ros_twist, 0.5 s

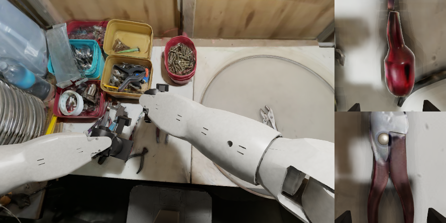R 486 28 60, 9 0 -100, -3 -100 0, 61. L 353 165 63, 0 0 -100, -20 -98 0, 49. Base. Camera 297 -54 777, 28 9 -96, 8 -99 -7

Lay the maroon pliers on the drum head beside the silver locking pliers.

right_twist: {linear: {x: 0.025, y: -0.007, z: -0.053}, angular: {x: 0.01, y: 0.00, z: 0.02}}
right_gripper: {position: 0.060}
left_twist: {linear: {x: 0.000, y: 0.000, z: 0.000}, angular: {x: 0.00, y: 0.00, z: 0.00}}
left_gripper: {position: 0.050}
cmd_vel: {linear: {x: 0.000, y: 0.000}, angular: {z: 0.000}}
